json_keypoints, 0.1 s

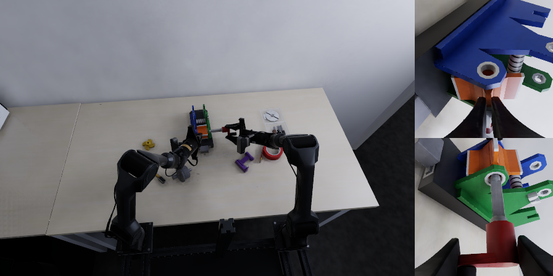R 456 -85 71, 45 83 -31, 49 6 87, 51. L 422 53 96, 81 -40 -43, 50 7 86, 5. Camera -173 20 1005, 54 0 -84, -2 -100 -1
{"right": {"points": [401.5, -184.8, 108.9, 438.7, -86.8, 40.6, 473.1, -82.4, 102.1]}, "left": {"points": [325.0, 101.4, 147.8, 427.9, 53.8, 106.4, 415.5, 52.1, 85.0]}}

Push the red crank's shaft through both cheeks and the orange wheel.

{"right": {"points": [400.8, -178.9, 109.6, 448.9, -80.6, 58.3, 463.3, -78.5, 84.4]}, "left": {"points": [325.1, 101.4, 147.8, 426.7, 53.6, 104.4, 416.7, 52.2, 87.1]}}
